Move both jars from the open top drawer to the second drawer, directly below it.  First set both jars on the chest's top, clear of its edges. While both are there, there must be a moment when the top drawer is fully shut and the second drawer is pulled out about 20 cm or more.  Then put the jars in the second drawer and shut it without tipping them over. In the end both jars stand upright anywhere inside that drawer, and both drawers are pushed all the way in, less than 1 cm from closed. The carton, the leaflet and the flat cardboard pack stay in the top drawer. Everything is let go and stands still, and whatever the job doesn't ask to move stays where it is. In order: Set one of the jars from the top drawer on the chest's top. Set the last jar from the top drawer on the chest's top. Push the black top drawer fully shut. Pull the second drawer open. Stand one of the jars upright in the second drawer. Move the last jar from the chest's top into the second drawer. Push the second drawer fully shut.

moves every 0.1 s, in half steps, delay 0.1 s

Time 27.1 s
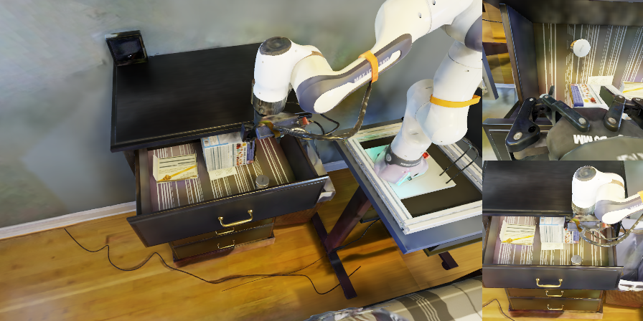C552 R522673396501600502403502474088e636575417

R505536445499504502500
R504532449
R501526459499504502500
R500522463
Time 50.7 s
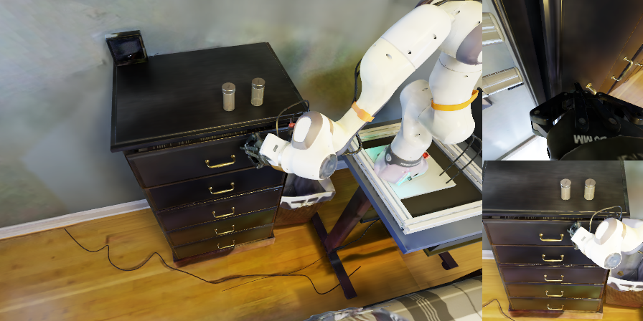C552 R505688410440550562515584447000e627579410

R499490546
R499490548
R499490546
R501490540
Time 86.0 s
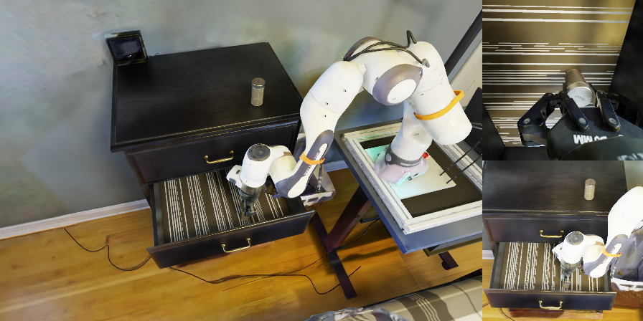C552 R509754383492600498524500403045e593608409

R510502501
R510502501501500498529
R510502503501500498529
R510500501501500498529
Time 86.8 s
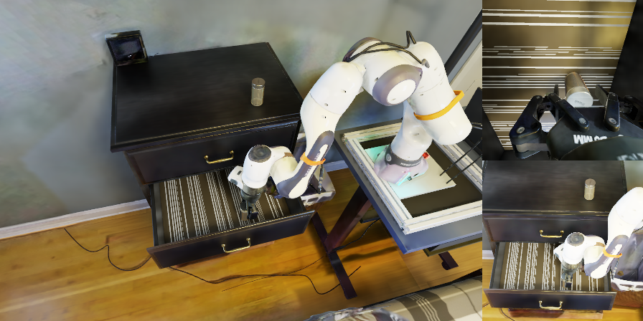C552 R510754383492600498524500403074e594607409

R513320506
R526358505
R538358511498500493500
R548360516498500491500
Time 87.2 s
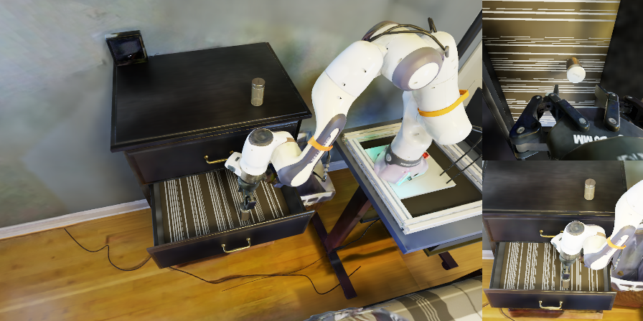C552 R507731384488599500525503403074e604595410

R552348523496500491500
R553334526496498493500
R555326526496498493500
R559324525496496493500
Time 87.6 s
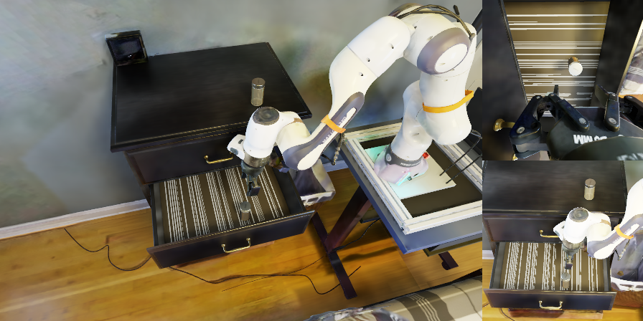C552 R510711388489599501523503403074e616586413

R562326524496496493500
R560328521493494494500
R559332521493494494500
R558334523493494494500
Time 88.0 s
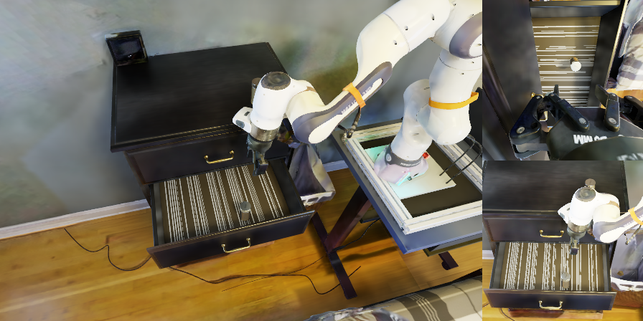C552 R514689391490599501522503403074e629578415

R556334522493494494500
R550334521493494494500
R543336533493494494500
R535340543493494494500
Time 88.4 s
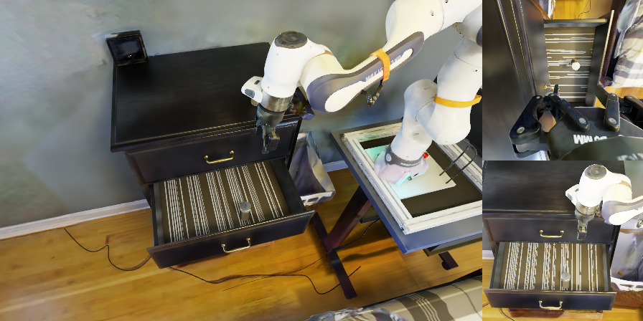C552 R520666396490599502522504402074e643574417

R526356570493492494514
R518372588491492495514
R508406594491492495511
R504434588491492493500
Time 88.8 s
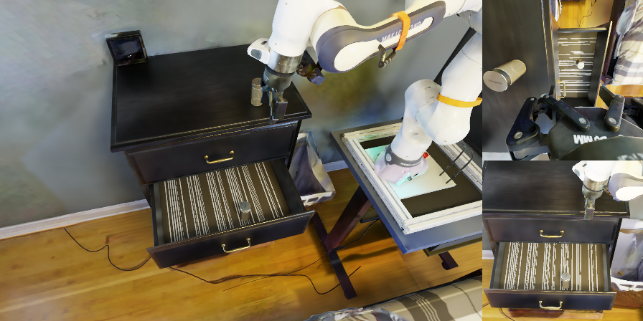C552 R523646409489599502521504402087e650572419

R500454579491492493500
R500468550491490493500
R494474548491490493500
R491474554491490493500
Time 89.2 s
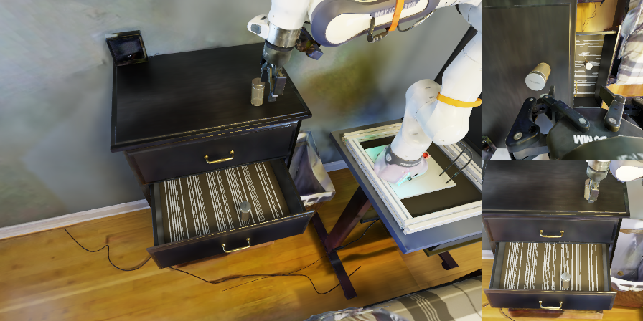C552 R523639425490599502521504402088e651572421

R488474563491490495500
R489476553491490495500
R489482545491492495500
R488484534491490495500
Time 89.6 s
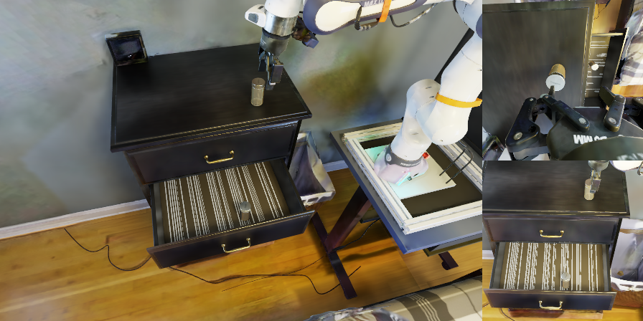C552 R522638435490599502521504402088e649572422

R488486528491490495500
R490488522491490495500
R491488516491492495500
R493486510490492497500
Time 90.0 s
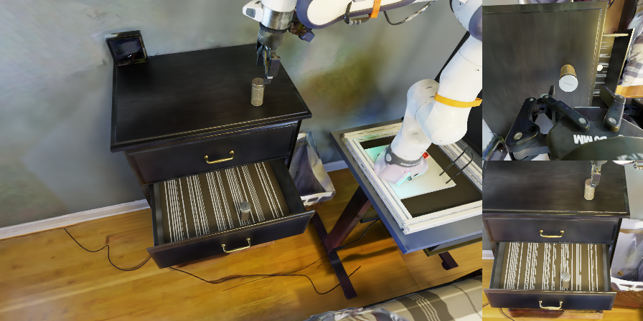C552 R521638442491600502521504402088e647573423

R492486506490490497500
R493484504490490497500
R495486503490490497500
R495486503490492497500
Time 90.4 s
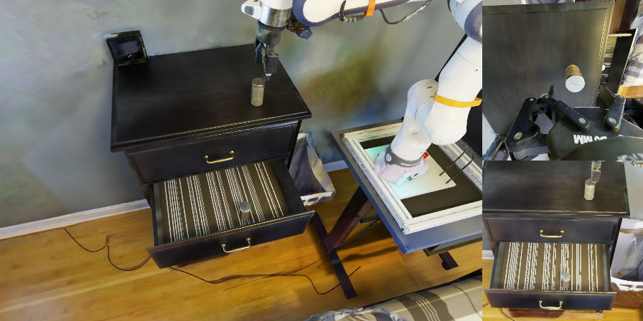C552 R520638446490600502521504402088e645573424

R496486499490492497500
R496486493490490497500
R497486489490490497500
R498486487491490495500
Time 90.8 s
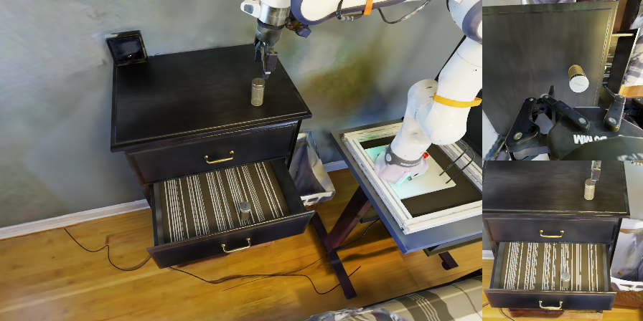C552 R519638448490600502521504402088e644573424

R498486485491492495500
R498486487490492497500
R497486489492492498500
R498492493496494499500
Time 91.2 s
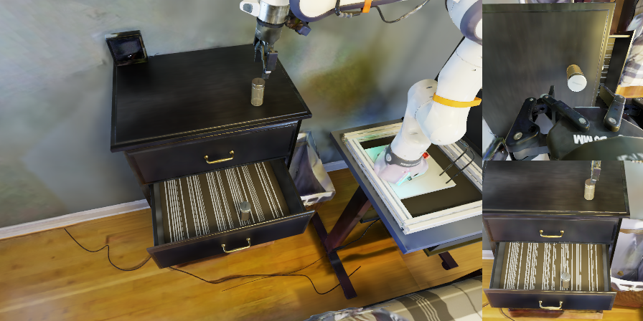C552 R519637447492600500523502403088e644573424

R499496496
R499500496
hold
hold
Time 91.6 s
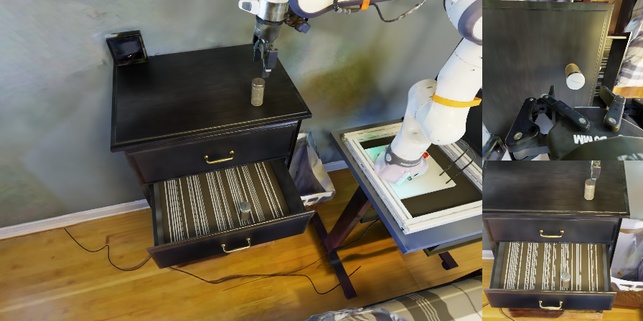C552 R519636446492600498525500403088e643574424

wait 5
R500526500
R498546499
R496562499
R494554500
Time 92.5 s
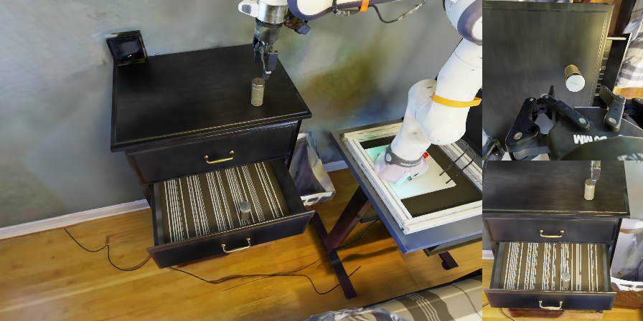C552 R519639446493600498525500403088e642574424

R492550500
R492542500
R492538498
R492534498500500506500
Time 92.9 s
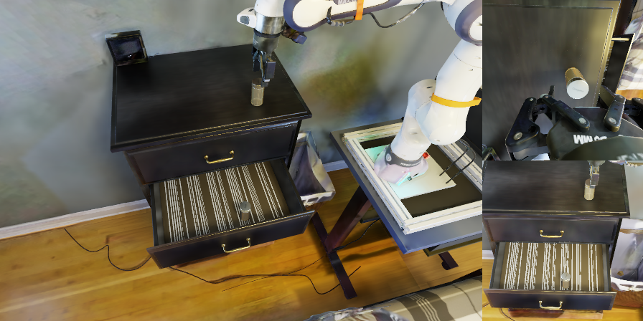C552 R519646446495600498525499403088e641574424

R492530498
R492528498
R492528498
R492528498
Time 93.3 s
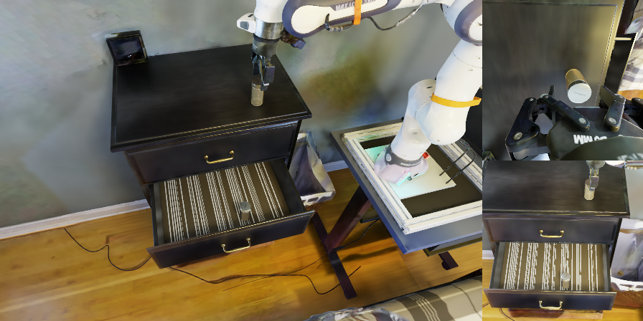C552 R519650446494600498525499403088e641574424

R492524498
R494518498
R494514498
R494510498
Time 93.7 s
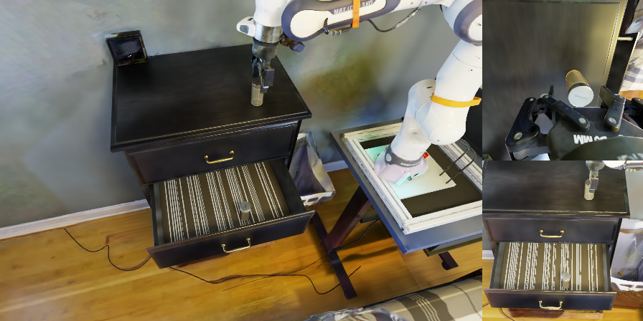C552 R519652446495600498525499403088e641574424

R494508498
R494508498
R494508498
R497506497
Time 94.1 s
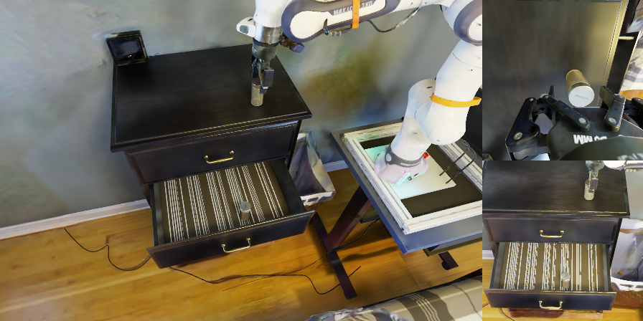C552 R518652446494600498525500403088e641574424

R501504496
R503498497
R503496497
R503494497
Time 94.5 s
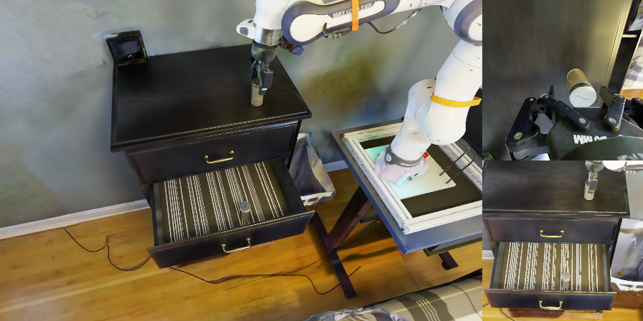C552 R518653446492600498525500403088e641574424

R503496497
hold
hold
hold
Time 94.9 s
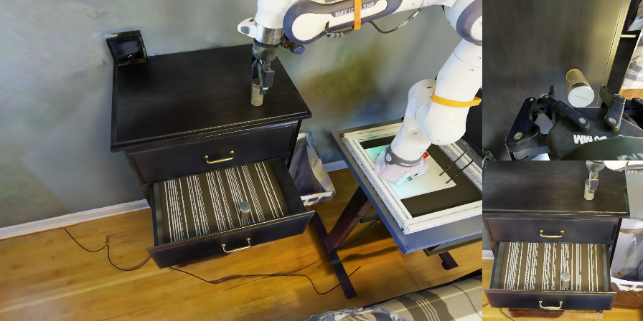C552 R518653445492600498525500403088e642574424

hold
hold
hold
R498500501500502500460
R498500501500502500460
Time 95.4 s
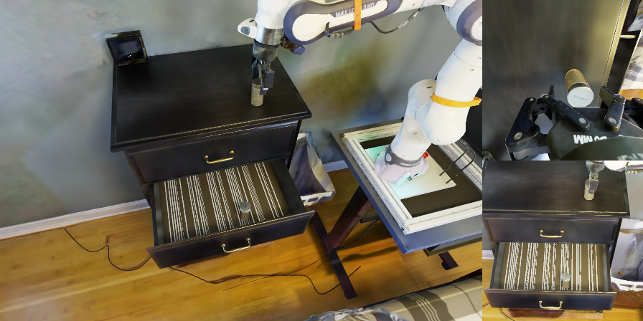C552 R518653445492600498525500403084e642574424

R498500501500502500460
R498500501500502500460
R498500501500502500460
R498500501500502500460
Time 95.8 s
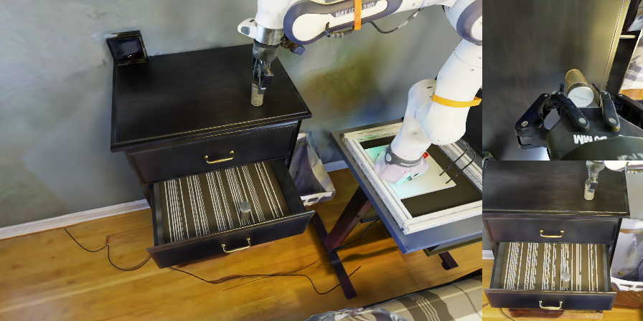C552 R518653445492600498525500403050e642574424

R498500501500500500460
R498500499501500498460
R498500499501500498460
hold
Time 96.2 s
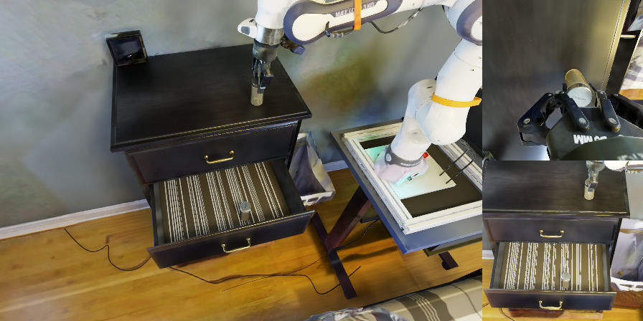C552 R518653445492600498525500403045e642574424

hold
hold
hold
hold
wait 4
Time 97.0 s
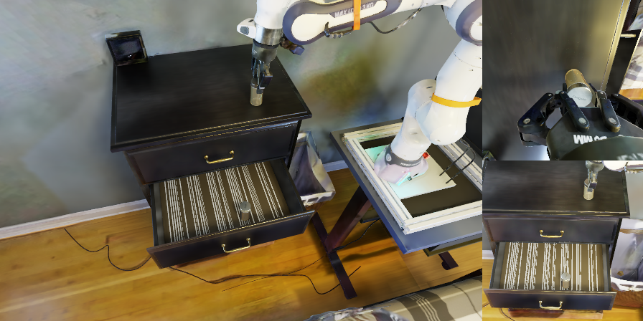C552 R518653445492600498525500403045e641574424

R504500501
R510456486
R515414469
R518414443
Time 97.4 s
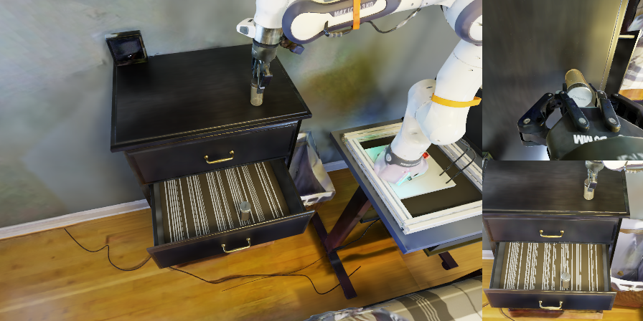C552 R518651444493600498525499403045e641574424

R524428422
R530454409
R529476429
R532494432
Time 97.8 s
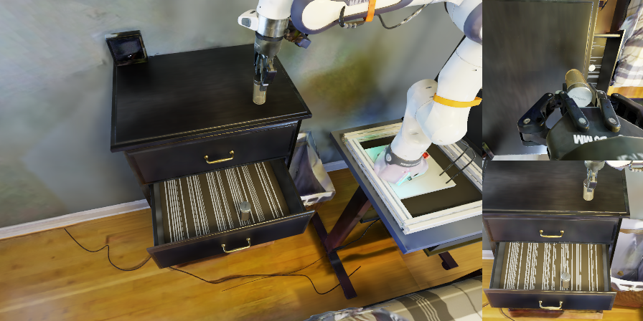C552 R519641433493600497525498403045e644573423

R536506433
R540512424
R537508438505500504490
R535516437505500505490
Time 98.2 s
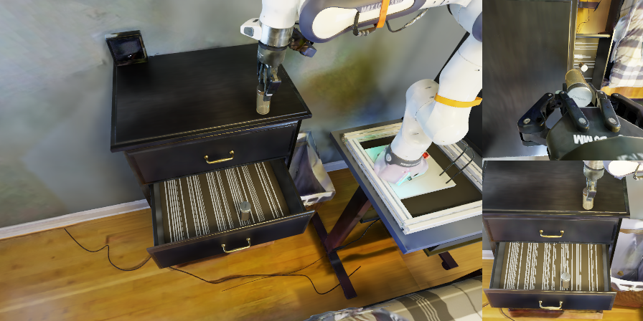C552 R522642421495600496525497403045e646573421

R532526438506500508490
R531538434506500508490
R525532449505500510490
R524542451505500510490
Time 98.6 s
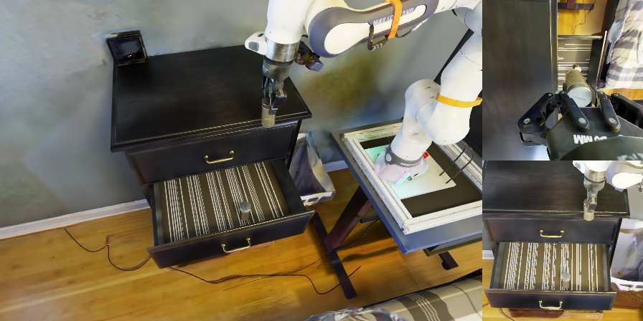C552 R525646410496600496525497403045e648572420

R523550455505500510490
R524560451505500510490
R521550462505500510490
R521556464505500510490
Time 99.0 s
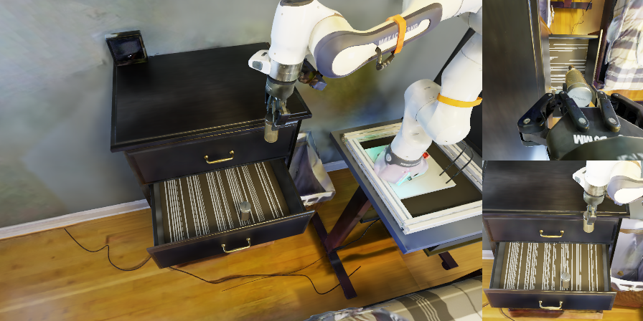C552 R528654401496600496525497403045e649572419

R518560468504500509490
R518572466504500509490
R516560473504500509490
R513566477504500509490
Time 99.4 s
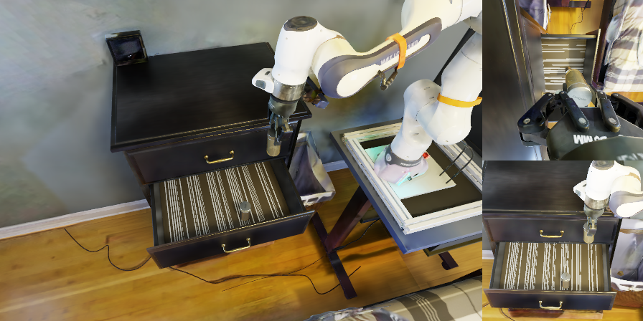C552 R530665394496600496524498403045e649572418

R508574479504500509490
R508584479504498507490
R506570485504498507490
R503574488504498507490
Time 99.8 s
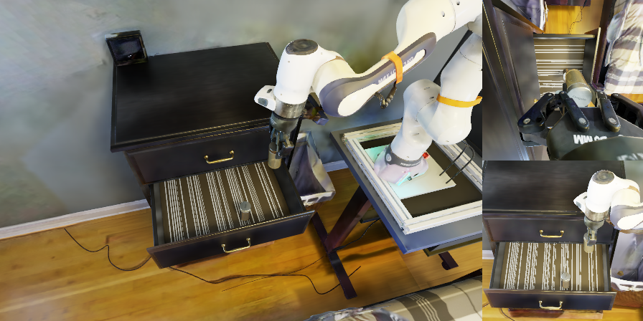C552 R532675391496600496524498403045e647573417

R500578492504498509490
R502586494504500509490
R503572497504500507490
R502574499504498507490
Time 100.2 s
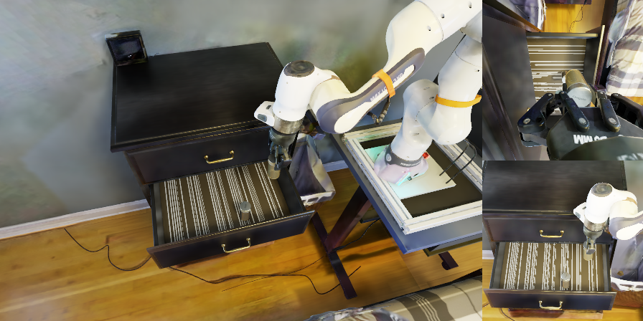C552 R532689389496600497524498403045e642574416

R500576500504498509490
R499584502502498509490
R501570502502498509490
R501574502502498507490
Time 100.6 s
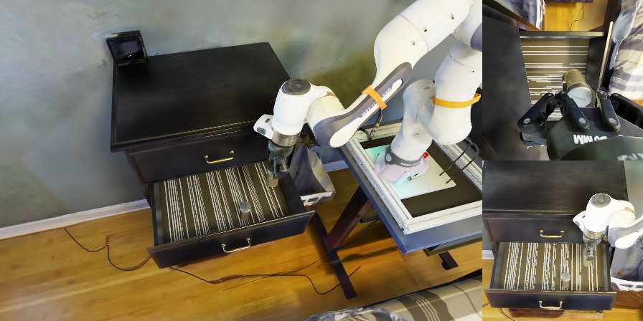C552 R532699389495600497524498403045e636575415

R499576502502498507490
R499584502502498509490
R499568502502498509490
R501572502502498507490
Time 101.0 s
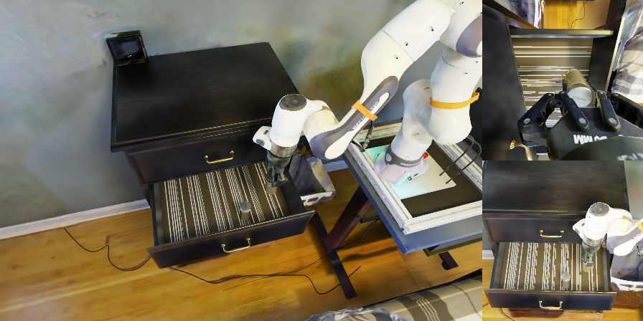C552 R532711389495600497524498403045e629578414

R499576504502498507490
R499582504502498509490
R499568504502498509490
R499572504502498507490
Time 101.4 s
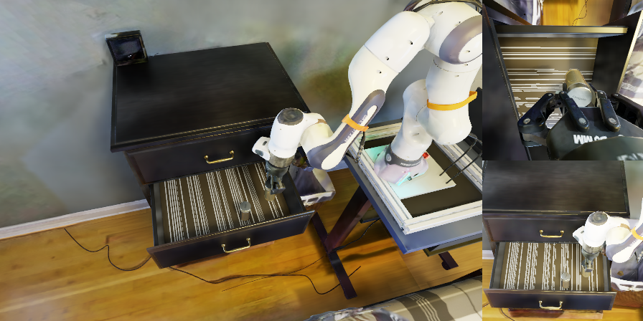C552 R532724389495600498524499403045e621582413

R499574502502498507490
R498580501500498508490
R496564499500498508490
R494562500500498506490
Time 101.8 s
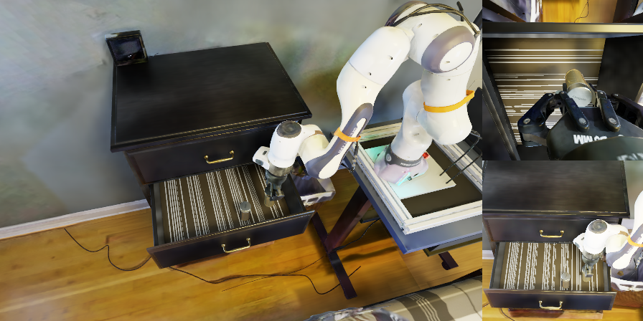C552 R533736389495600498524499403045e613587412

R490556499500498506490
R488548499500498508490
R488542497500498508490
R488534497500498508490
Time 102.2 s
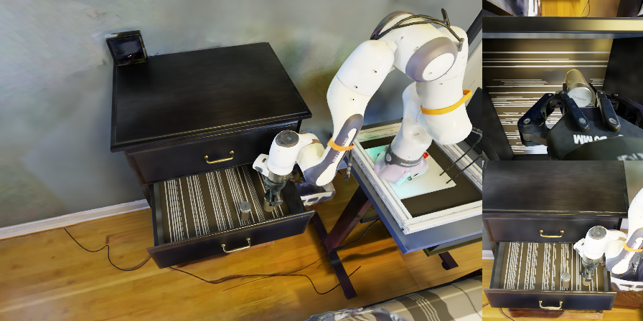C552 R534746389495600498524499403045e607593411

R488526497500498508490
R488518497500498508490
R490510497500498506490
R490506497500498506490
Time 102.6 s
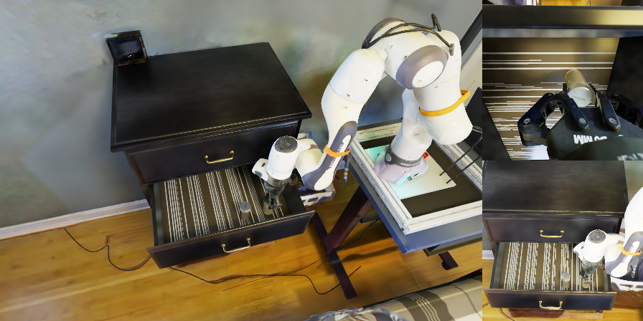C552 R534752389495600498524499403045e603596409

R490506497500498508490
R492502498500498508490
R492502498500498508490
R494504498500498506490
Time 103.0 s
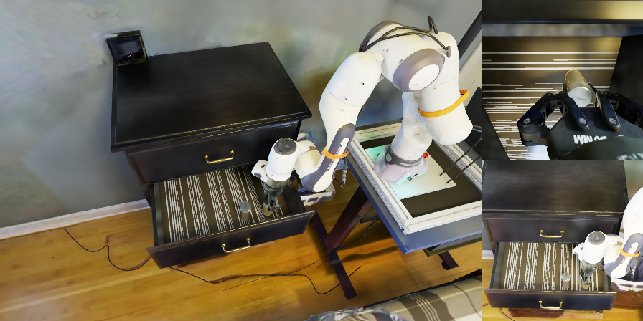C552 R533753389495600498523500403045e602598409

R496504499500498506490
R496504499500498506490
R496504499500496506490
R496504499500496506490
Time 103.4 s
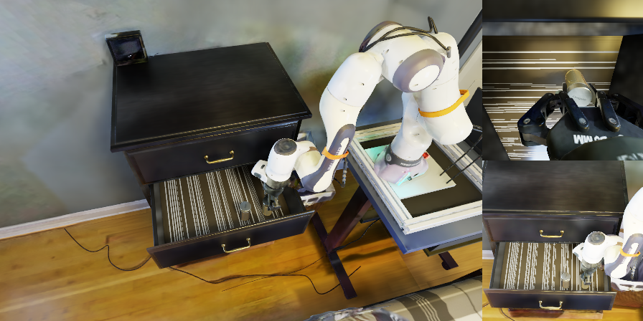C552 R533754389495600499523500403045e602598409

R498504499498498506490
R498504499
R500504500
R504504501
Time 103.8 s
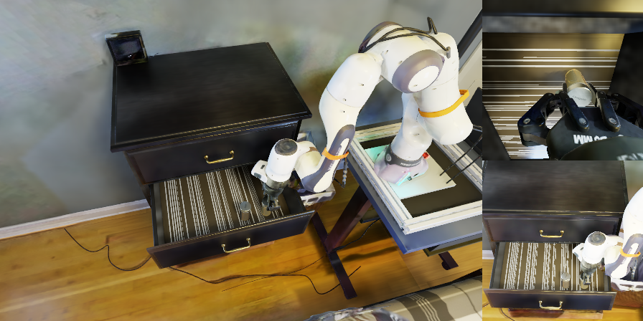C552 R532754389493600498524500403045e601598409

R508504502
R508504502
R510504503
R510504503
R510504503
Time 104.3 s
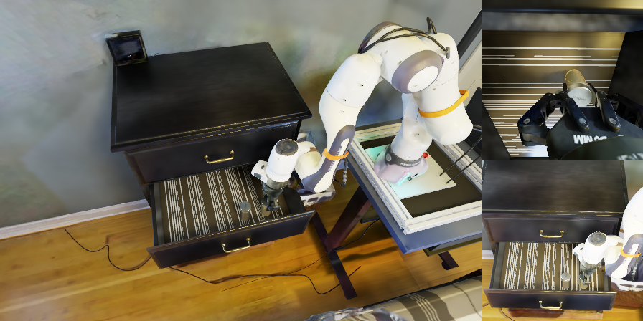C552 R531754389492600498524500403045e601598409

R510504503
R510504503
R510502503501500498530
R510502503501500498530
R510502503501500498530
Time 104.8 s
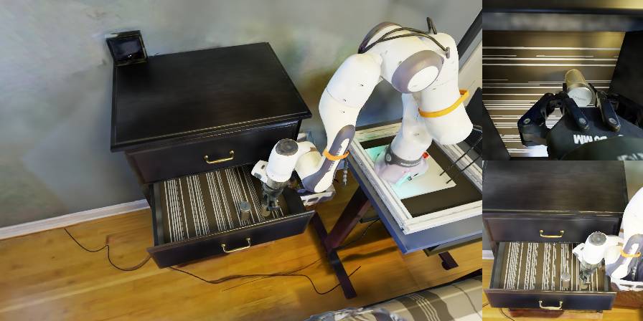C552 R532754389492600498524500403049e601598409

R503496503500500500521
R498444501499500502512
R496398501
R497358495501500502500
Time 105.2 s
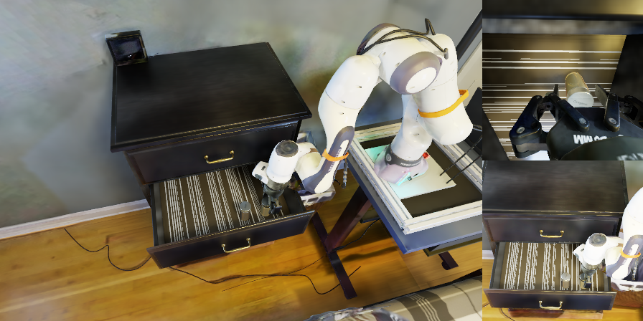C552 R532754389492600498524500403074e602598409

R507332490506498502500
R512334460515498504460
R515346434524496509460
R512368406532496513460
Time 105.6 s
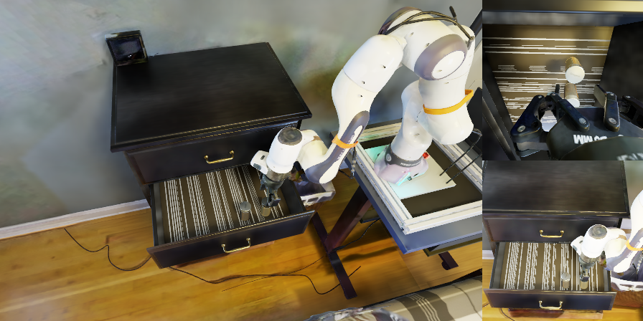C552 R528735386487599502525505403065e612589409

R510386393537496515460
R499408400537498515460
R487422413537500517460
R479434429533500516468
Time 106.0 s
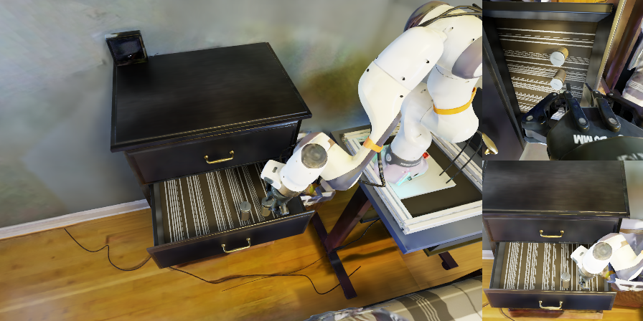C552 R530718367477595519528525407022e623583401

R476454433536500519478
R473472428538498519488
R476488439533500516500
R474516437533500516500
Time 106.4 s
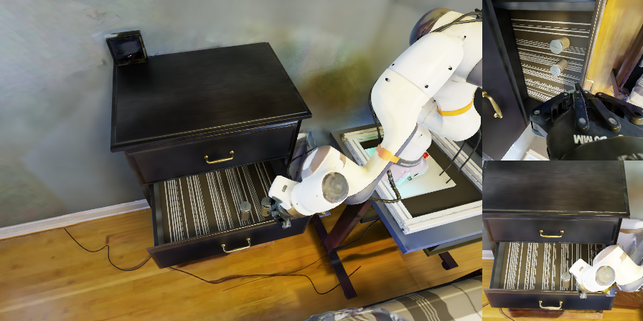C552 R528713357468589533526542413000e624585393

R474536438535500516500
R474540445533500516500
R474558451533500516500
R474566461534498518500
